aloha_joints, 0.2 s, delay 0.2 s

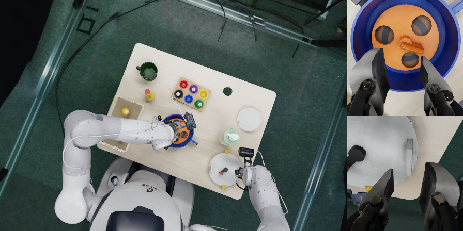R joints -123 52 77 -116 39 3 32, 299 -386 73, 0 1 -100, 23 -97 -1, 29. L joints 158 78 -141 -106 -36 21 -27, 381 -17 128, 22 -27 -94, -77 -64 0, 35. Camera 334 -13 1535, 8 3 -100, 34 -94 0
[2.750, 1.363, -2.464, -1.844, -0.621, 0.361, -0.478, 0.28, -2.139, 0.915, 1.347, -2.029, 0.686, 0.054, 0.564, 0.23]

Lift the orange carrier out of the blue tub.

[2.733, 1.376, -2.445, -1.844, -0.644, 0.347, -0.460, 0.27, -2.088, 0.907, 1.335, -2.042, 0.679, 0.055, 0.604, 0.24]
